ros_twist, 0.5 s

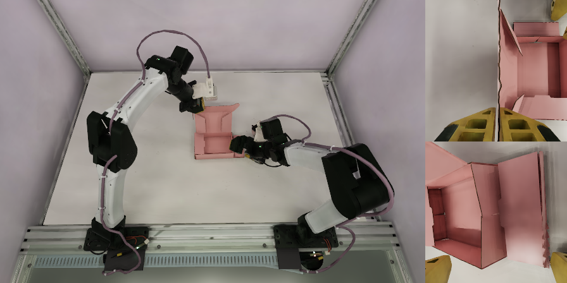R 302 -111 40, 34 60 -72, -5 -76 -65, 79. L 411 29 165, 6 -51 -86, -100 -3 -5, 1. Camera -112 -3 852, 49 -1 -87, -1 -100 0

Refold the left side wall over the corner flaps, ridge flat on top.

right_twist: {linear: {x: -0.001, y: 0.007, z: -0.025}, angular: {x: 0.01, y: 0.00, z: 0.01}}
right_gripper: {position: 0.080}
left_twist: {linear: {x: 0.001, y: -0.004, z: -0.001}, angular: {x: -0.03, y: 0.01, z: 0.01}}
left_gripper: {position: 0.000}
